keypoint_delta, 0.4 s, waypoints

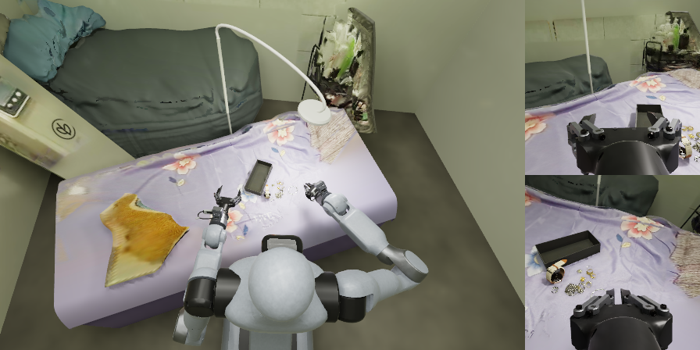R 226 1274 700, -28 66 70, 82 -21 53, 11. L -150 1241 665, 17 28 94, 98 -1 -17, 90. Camera 1439, 0 86 51, 100 -1 0

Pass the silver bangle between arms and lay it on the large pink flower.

R468515578529558417507559428
